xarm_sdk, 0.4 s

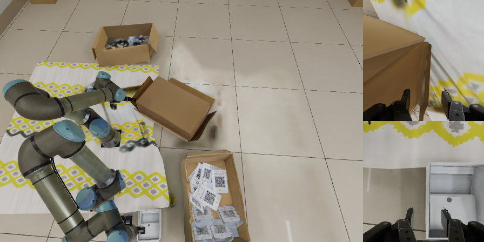R 255 -372 129, 0 0 -100, 100 2 0, 45. L 166 480 113, 63 29 -72, -76 41 -50, 50. Camera 513 -247 1218, 2 43 -90, 100 -5 0
right.set_servo_cartesian([255.1, -371.6, 129.1, -180.0, -0.2, 91.4])
right.set_gripper_position(436)
left.set_servo_cartesian([166.3, 480.0, 113.4, -145.3, 28.6, -100.2])
left.set_gripper_position(486)

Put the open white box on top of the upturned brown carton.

right.set_servo_cartesian([255.1, -371.6, 129.2, -180.0, -0.3, 91.4])
right.set_gripper_position(432)
left.set_servo_cartesian([170.4, 492.8, 129.5, -145.2, 28.3, -100.1])
left.set_gripper_position(481)
